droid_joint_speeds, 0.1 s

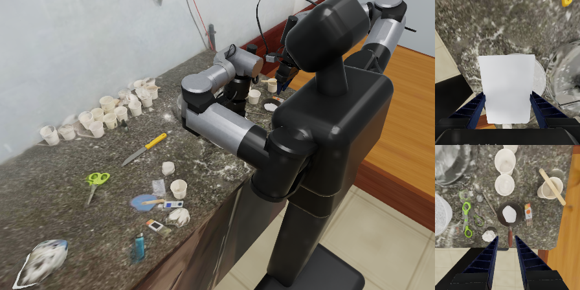R joints -67 -102 58 -129 -97 70 -42, 303 -301 122, 19 7 -98, 0 -100 -7, 39. L joints -101 30 -74 -91 91 94 -66, 337 -8 100, 6 16 -99, 94 -34 0, 88. Camera -182 639 904, 45 -50 -74, -74 -67 0

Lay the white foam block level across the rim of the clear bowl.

[0.00, 0.00, 0.00, 0.00, 0.00, 0.00, 0.00, 0.61, 0.01, -0.17, -0.05, 0.30, -0.05, -0.07, 0.12, 0.26]
